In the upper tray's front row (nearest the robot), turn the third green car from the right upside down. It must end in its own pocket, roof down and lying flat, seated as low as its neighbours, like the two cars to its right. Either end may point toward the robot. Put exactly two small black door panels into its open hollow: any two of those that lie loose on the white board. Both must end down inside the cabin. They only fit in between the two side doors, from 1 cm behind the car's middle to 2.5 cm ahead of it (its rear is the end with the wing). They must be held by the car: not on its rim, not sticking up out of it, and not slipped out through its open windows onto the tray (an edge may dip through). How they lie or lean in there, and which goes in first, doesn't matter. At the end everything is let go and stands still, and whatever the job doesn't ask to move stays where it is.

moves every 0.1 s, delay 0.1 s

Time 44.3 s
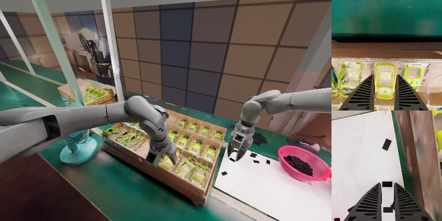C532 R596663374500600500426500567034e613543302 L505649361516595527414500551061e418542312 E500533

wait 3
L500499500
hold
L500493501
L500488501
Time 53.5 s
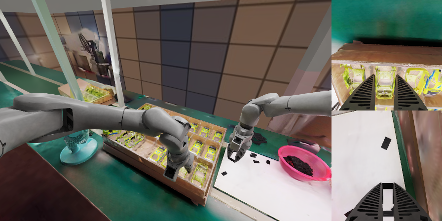C532 R596666374500600501426499568027e613545303 L521648349516594530412500547054e430536317 E500533

hold
L500500500500500500514
L500500500500500500511
L500501500500500500507
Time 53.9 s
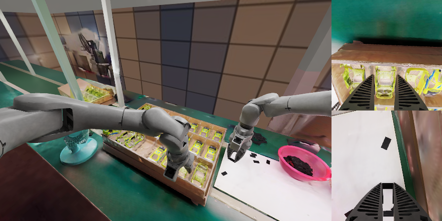C532 R596666374500600501426499568027e613545303 L521648349516594530412500547061e430536317 E500533

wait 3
L500500500
R500499500
R500492500 L500495500
R501484500 L500490500e503479502
R500471500 L500480501e502470502
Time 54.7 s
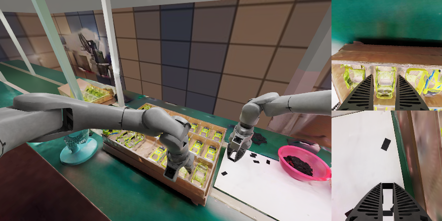C532 R595664374500600501426499567027e613543302 L521648348516594530412500547064e430534317 E500533

R497462500 L502468505
R486453500 L495464508
R477448499500499501500 L486462511501501499500
R463452498501498501500 L470467519503501499500e471466486
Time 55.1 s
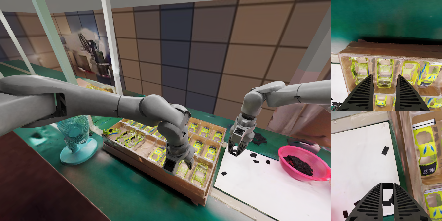C532 R592650373500600500426500567027e617536301 L520637349516594530412500547064e428524317 E500533

R454458498501497502500 L458473525504501498500e462469480
R448471496500496502500 L449477533504500498500
R448481496500496501500 L443483535504500498500
R442492493500496501500 L438486535504500498500
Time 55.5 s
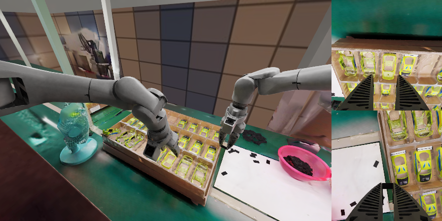C532 R574636371498600500423498564027e616529302 L504627358519592534413501549064e414515309 E500533

R437498492500496502500 L435487534504500498500
R435502491500495502500 L434487535504500498500e460504463
R434504491499495502500 L433485536504500498500e465507464
R436504491499496502500 L436494528502500498500
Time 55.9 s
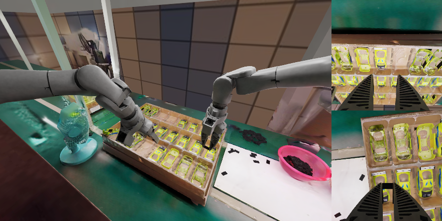C532 R550635368496600500419496559027e608527308 L480621373523589540414500551064e399514296 E500533

R438505491499496502500e468497520 L441495524502500498500
R438505490499495502500e465498519 L454495520
R437504491500495501500 L463495516501499499500
R444503492500496501500 L479496510
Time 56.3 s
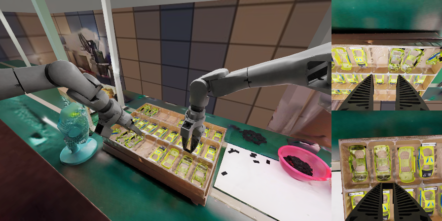C532 R525636365493600499416495554027e596527316 L459618382525587542414500551064e391515286 E500533

R453504492499497501500 L488498504
R468503494 L496499501
R479503495499499501500 L497499501
R490501497 L498499501
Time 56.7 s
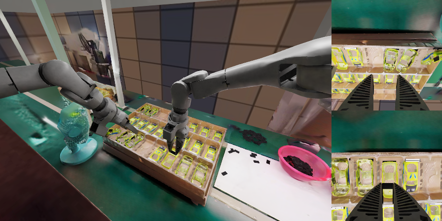C532 R509637362492600499414494551027e585529320 L456618384526587543414500551064e390515285 E500533

R496500498e496494501 L498499501
R498500498e498494501 L498499501
R498498501 L498499501
R498498500
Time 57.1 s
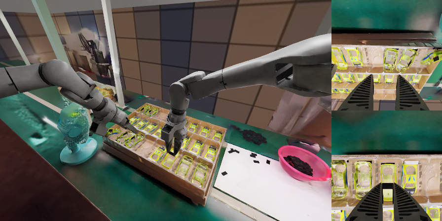C532 R508638362492600499414494551027e584528320 L455618384526587543414500551064e390515285 E500533

hold
hold
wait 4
R500503501497500503500
R500505501494500506500
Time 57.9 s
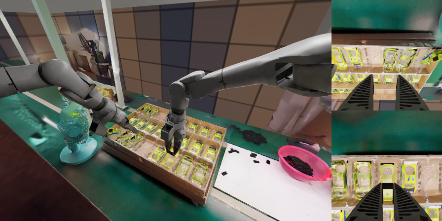C532 R507638362491600498414493551027e583529320 L455618384526587543414500551064e390515285 E500533

R501510501490501509500
R501514502488501511500
R502516501491501507500
R502516498495500504500e493512500
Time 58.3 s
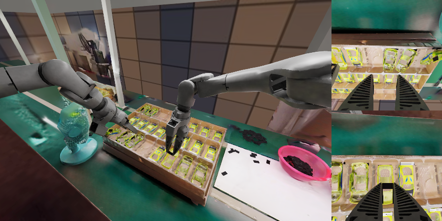C532 R507640363479597486416489552027e583537320 L455618384526587543414500551064e390515285 E500533

R499510497e495501501
R500505501
R499502502
R501502501
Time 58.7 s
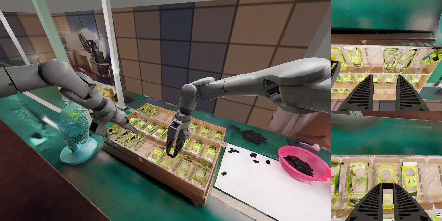C532 R507643363476596483416488553027e582539320 L455618384526587543414500551064e390515285 E500533

R501502500
R501502499
R501502499
R501502499
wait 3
R501501501500500500514
R500501501500500500507
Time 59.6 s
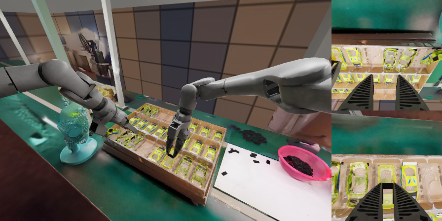C532 R507643363476596483416488553029e582539320 L455618384526587543414500551064e390515284 E500533

hold
hold
hold
hold
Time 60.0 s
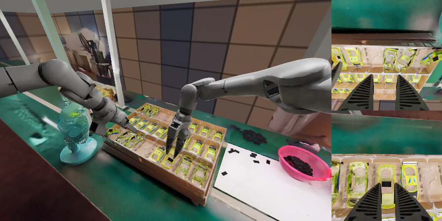C532 R507644363476596483416488553034e582539320 L455618384526587543414500551064e390515284 E500533

hold
R500499500
hold
R501493500502500497500
R501487500504500495500
R508479502508498491500
R513473503512496488500e501450501
R524474502512491488500e506450498
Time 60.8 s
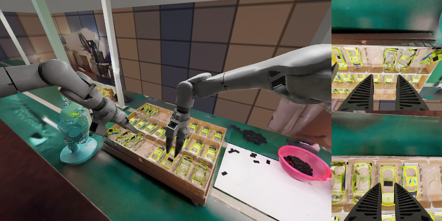C532 R509639361485598489414493550034e583531320 L455618384526587543414500551064e390515284 E500533

R532476501511486490500
R547487498507482494500
R557494494503478498500
R563497491501477500500
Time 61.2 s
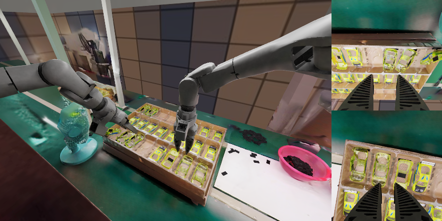C532 R525633360498600499404498529034e590517317 L455618384526587543414500551064e390515284 E500533

R563497490501477500500
R563498490501477500500
R562499489500477501500e538511476
R556505489499479501500e533518478
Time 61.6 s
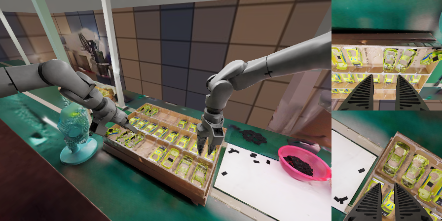C532 R551633357499600501400499494034e605516309 L455618384526587543414500551064e390515284 E500533

R552513488499482500500
R545526489499484500500
R539535490499485501500
R529546490499490500500
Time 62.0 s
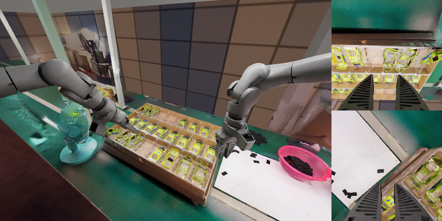C532 R571640355500600501406500467034e615523303 L455618384526587543414500551064e390515284 E500533

R520551491499494500500
R509545495499497501500
R503536496
R499524499
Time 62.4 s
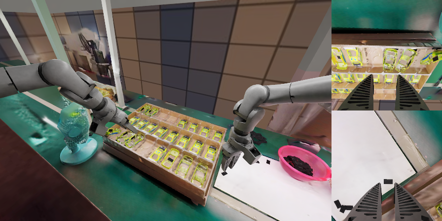C532 R579658353500600500409500459034e617533301 L455618384526587543414500551064e390515284 E500533

R498516500e499513500
R499507502e500509499
R502504499
R503501500
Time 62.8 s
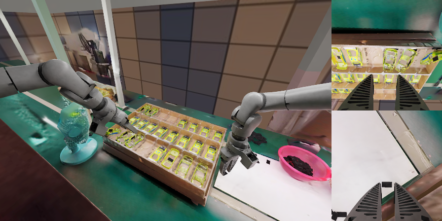C532 R578663353499600500409499459034e616537301 L455618384526587543414500551064e390515284 E500533

R502500502
R502500502
R501500502
hold
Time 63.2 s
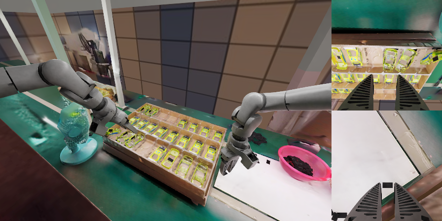C532 R579663353499600500409499459034e616537301 L455618384526587543414500551064e390515284 E500533

hold
R500502501
R499504502500501500500
R498505502
R497505502
R497505500
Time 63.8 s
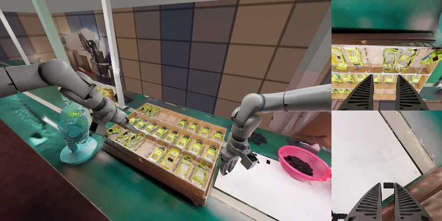C532 R579665353500600500409500460034e616538301 L455618384526587543414500551064e390515284 E500533

R497506500
R497504501
R497502501
R497501501
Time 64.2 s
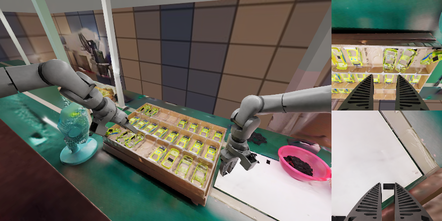C532 R579666353500600500408500460034e615539301 L455617384526587543414500551064e390515284 E500533

R497501501
R497501501
R497501501
R498500501
R498500500
R498501500
R498501501501501500495
R498501501501501500495
R499500501500501501495
R499500501500500501495
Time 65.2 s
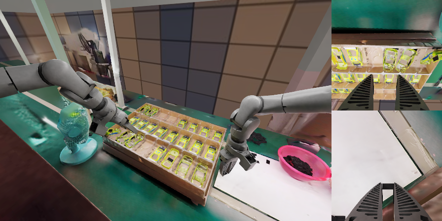C532 R579666353500600500408500460029e615539301 L455617384526587543414500551064e390515284 E500533

R499501500500500500495
R499501499500500500495
R499500500500500500495
R499500499500500500495
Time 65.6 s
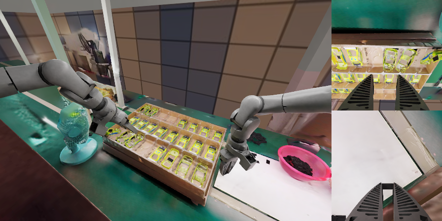C532 R579666353500600501408500460027e615539301 L455617384526587543414500551064e390515284 E500533

R499500499500500500509
hold
hold
hold
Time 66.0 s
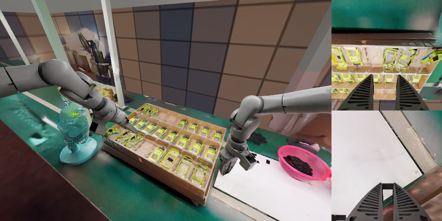C532 R579666353500600501408500460027e616538301 L455617384526587543414500551064e390515284 E500533

R499497499
R499493499
R499479500
R499467499
R494455501500503501500
R490448503500505501500
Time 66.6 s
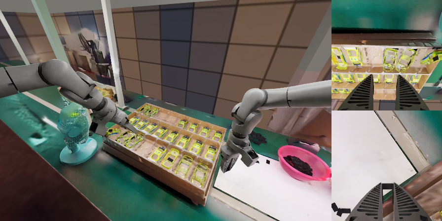C532 R578657353500600500408500461027e617534301 L455617384526587543414500551064e390515284 E500533

R480448506500508500500
R471452507500511500500
R458465511501515500500
R450477513501518500500
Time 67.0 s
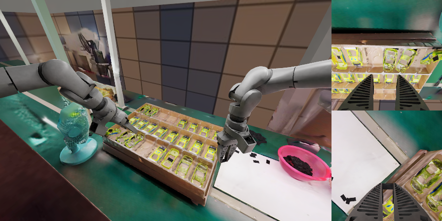C532 R568639353499600499403498475027e615525303 L455617384526587543414500551064e390515284 E500533

R443491513501520500500e476498521
R440499512500522500500e472505522
R437507507499523500500
R436507508499523500500
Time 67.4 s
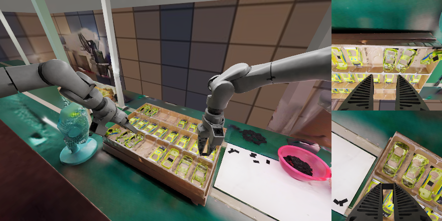C532 R545635358498600500400498505027e605523310 L455617384526587543414500551064e390515284 E500533

R438506508499522500500
R441506508499521500500
R446506506500519500500
R450506505500517500500
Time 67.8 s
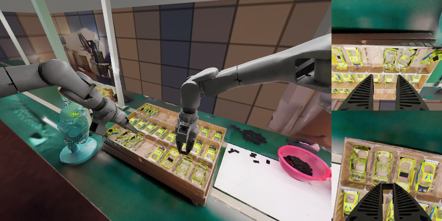C532 R520636361497600500407497536027e590526318 L455617384526587543414500551064e390515284 E500533

R465504503499512501500
R477503501499507501500
R489502500500504500500e488494503
R495501499e493492502
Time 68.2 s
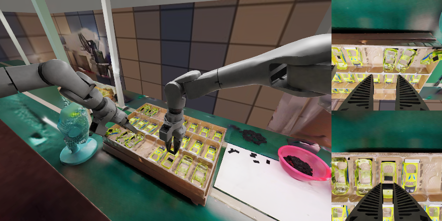C532 R508638362497600500414497550027e580529321 L455617384526587543414500551064e390515285 E500533

R497498503
R498498501
R498499500
hold
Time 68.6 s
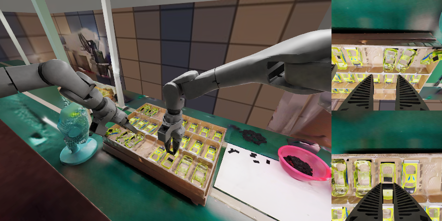C532 R507638362497600500414497551027e579527321 L455617384526587543414500551064e390515285 E500533

hold
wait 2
R500502500496500504500
R500504500493500508500
R501509500490500512500
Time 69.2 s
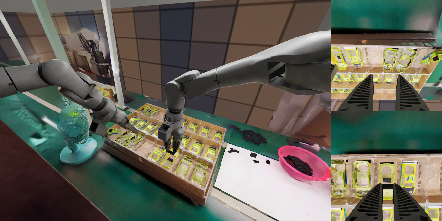C532 R507638363493600497414496551027e580528321 L455617384526587543414500551064e390515285 E500533

R501513499489500514500
R502515498491501510500e503521498
R502514497494500505500e498513499
R499508499498499502500
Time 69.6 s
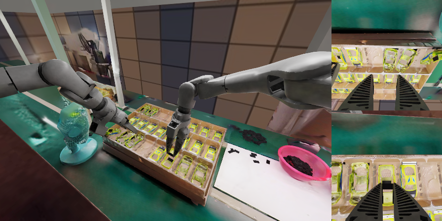C532 R507642363479597485416489553027e583537320 L455617384526587543414500551064e390515284 E500533

R499506498
R499504498
R500502499
hold
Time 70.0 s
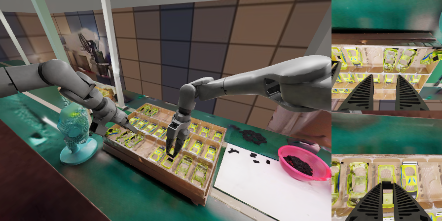C532 R507643363478596484416489553027e582538320 L455617384526587543414500551064e390515284 E500533

hold
R500502499
hold
hold
hold
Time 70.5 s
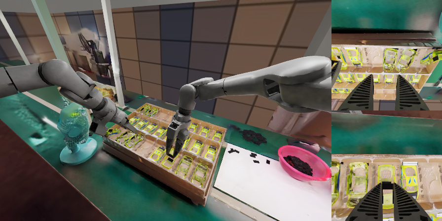C532 R507644363477596484416489552027e582538320 L455617384526587543414500551064e390515284 E500533

hold
R500500500500500500514
R500500500500500500505
hold
hold
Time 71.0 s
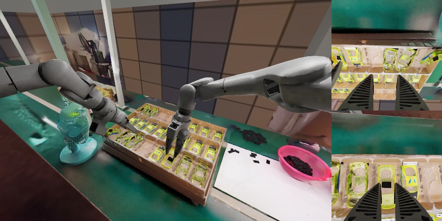C532 R507644363477596484416489552034e582538320 L455617384526587543414500551064e390515284 E500533

hold
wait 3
R500499500
R501493500502500498500
R501487501504500496500
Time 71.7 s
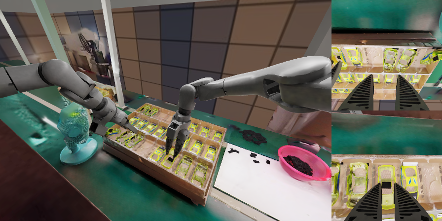C532 R507643362478596484415489552032e582537320 L455617384526587543414500551064e390515284 E500533

R503476506508500491500
R505468510511500488500e493453503
R509462517511500488500e489454502
R510458524510500490500
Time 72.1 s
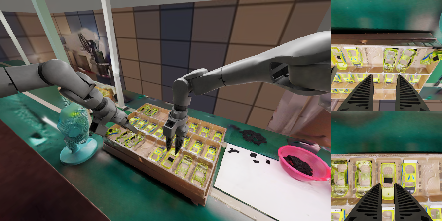C532 R509635364490599494414495551032e581526320 L455617384526587543414500551064e390515284 E500533

R512467524505500494500
R513476523
R509484517
R505490510e496490499
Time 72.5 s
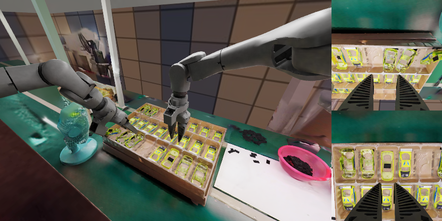C532 R514624373498600501414497551032e579518320 L455617384526587543414500551064e390515284 E500533

R502495504e496490499
R498495503
R497497501
R498499500
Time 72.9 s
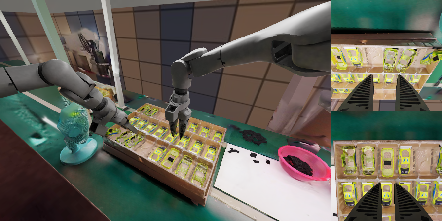C532 R515622375498600501414498551032e578516320 L455617384526587543414500551064e390515284 E500533

hold
hold
hold
hold
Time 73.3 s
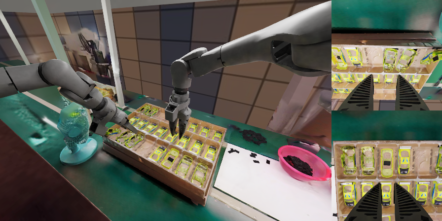C532 R514622375497600501414497551032e578516320 L455617384526587543414500551064e390515284 E500533

hold
hold
hold
hold
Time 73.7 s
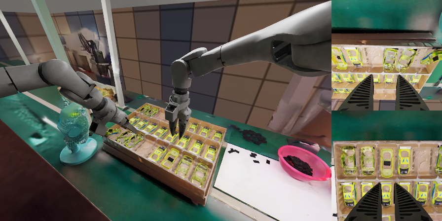C532 R514622375497600501414497551032e578516320 L455617384526587543414500551064e390515284 E500533

hold
hold
hold
hold
